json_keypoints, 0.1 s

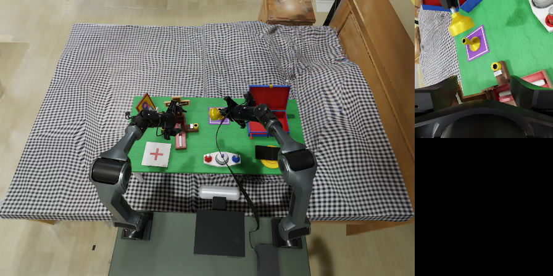R 484 -31 441, 44 63 -64, 38 51 77, 10. L 421 147 456, 47 -51 -72, -76 17 -63, 76. Camera -138 21 1347, 47 1 -88, 5 -100 2
{"right": {"points": [431.5, -107.1, 517.8, 478.7, -39.1, 429.7, 490.0, -23.8, 452.7]}, "left": {"points": [363.9, 208.1, 542.0, 384.2, 154.8, 426.0, 457.3, 138.4, 486.1]}}

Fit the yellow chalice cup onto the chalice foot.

{"right": {"points": [421.2, -87.5, 515.1, 474.4, -10.1, 439.5, 484.4, -1.4, 459.2]}, "left": {"points": [373.1, 185.9, 543.9, 397.7, 115.8, 438.1, 471.3, 113.7, 500.7]}}
